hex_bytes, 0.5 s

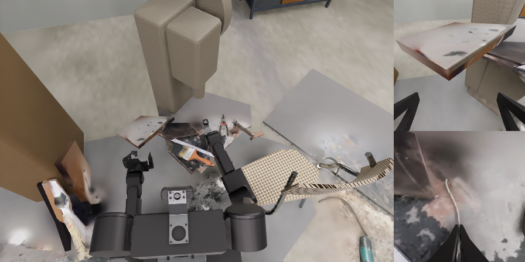R 52 1198 648, -15 86 49, 95 0 30, 3. L -301 1148 524, -4 38 92, 100 -1 5, 99. Camera 1205, 0 86 50, 100 0 0

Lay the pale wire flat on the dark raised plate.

82C7FE7BE7FF8087FFFFF800800800800800800028
